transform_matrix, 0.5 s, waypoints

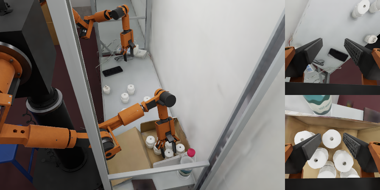R 564 -276 64, 11 -41 -91, -96 -26 0, 55. L 459 395 172, 3 -4 -100, -77 -64 0, 54. Camera 331 -744 1008, 13 68 -72, 98 -18 1
right matrix: 0.240 -0.965 0.108 0.564 -0.875 -0.263 -0.406 -0.276 0.420 0.003 -0.908 0.064; gripper: 0.055
left matrix: 0.639 -0.768 0.033 0.459 -0.767 -0.640 -0.044 0.395 0.054 0.003 -0.999 0.172; gripper: 0.054

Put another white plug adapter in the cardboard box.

right matrix: 0.382 -0.902 0.202 0.554 -0.817 -0.432 -0.383 -0.232 0.432 -0.018 -0.902 0.138
left matrix: 0.640 -0.767 0.033 0.459 -0.766 -0.641 -0.043 0.396 0.054 0.002 -0.999 0.172; gripper: 0.055
